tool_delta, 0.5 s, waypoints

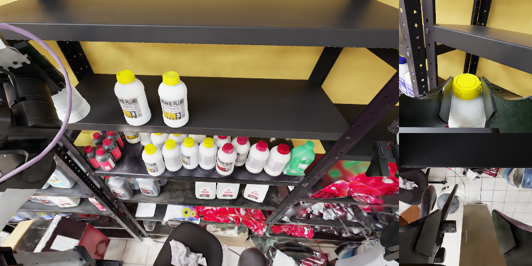R 587 508 295, 1 89 46, 100 1 -4, 87. L -354 179 364, -49 -36 79, 87 -14 48, 46. Camera 703, 0 74 68, 100 0 0

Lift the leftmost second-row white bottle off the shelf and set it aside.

R500500500 L450547525486499512455
